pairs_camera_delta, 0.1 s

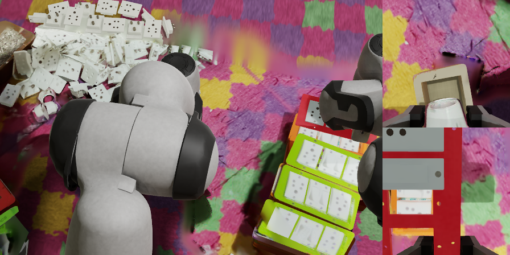R 408 -36 1336, 10 44 89, 29 -87 39, 24. L -25 0 1348, 1 43 90, 16 89 -43, 41. Camera 1318, 0 -42 -91

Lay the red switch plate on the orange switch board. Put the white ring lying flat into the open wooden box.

R: position x=-1 y=+13 z=+27 rotation rx=-0.4 ry=-1.1 rz=-1.1 grip=-7 | L: position x=+8 y=+4 z=+18 rotation rx=+0.5 ry=+0.3 rz=+1.5 grip=-7
